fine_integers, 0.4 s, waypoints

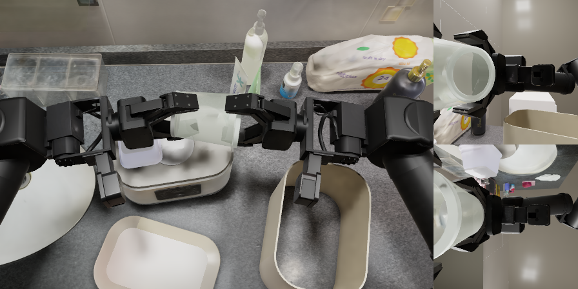R 438 -29 279, 13 99 0, 0 0 100, 99. L 447 10 277, 16 -99 1, 0 -1 -100, 77. Camera 147 5 854, 39 -5 -92, -2 -100 4
43784,-2852,27929,1340,21594,21519,9893,44666,1042,27743,-1741,21286,-21456,7677

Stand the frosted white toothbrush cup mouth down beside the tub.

43407,-5058,27947,1224,21774,21443,10660,44666,1041,27743,-1754,21264,-21465,3579
